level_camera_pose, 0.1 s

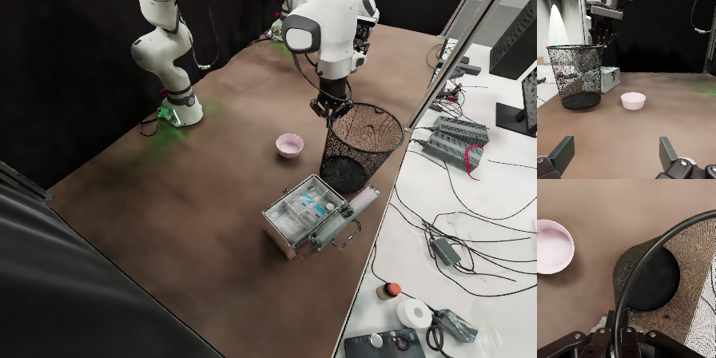R 208 502 583, 16 99 -6, 95 -17 -26, 9. L 395 547 1134, -50 18 -85, -86 0 51, 88. Camera 768, 1 82 58, 100 -1 0
R552626396516599494595483474009 L599637534450518415414500551088

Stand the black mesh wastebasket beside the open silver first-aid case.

R552626396517598495595483474000
